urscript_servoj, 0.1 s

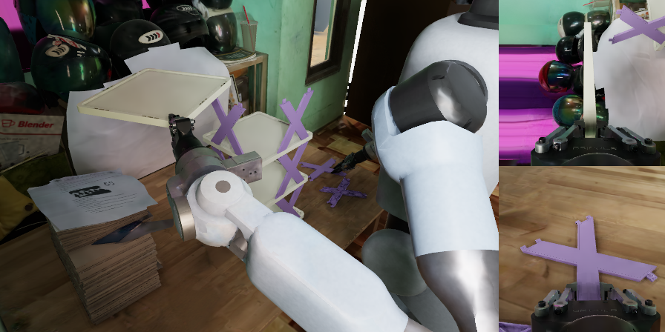R joints -42 59 44 28 -8 6 -46, 509 -520 10, 68 23 -70, 33 -94 1, 31. L joints 104 -53 -80 -129 24 -27 16, 416 337 589, 92 -39 0, 0 0 -100, 15. Camera -133 683 893, 58 -60 -55, -72 -70 0
servoj([-0.7399, 1.0319, 0.7600, 0.4944, -0.1351, 0.1025, -0.8087]) # right
rq_move(178) # right
servoj([1.8168, -0.9301, -1.4009, -2.2575, 0.4230, -0.4738, 0.2821]) # left
rq_move(218) # left

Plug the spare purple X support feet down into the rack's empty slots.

rq_move(255) # right
rq_move(255) # left
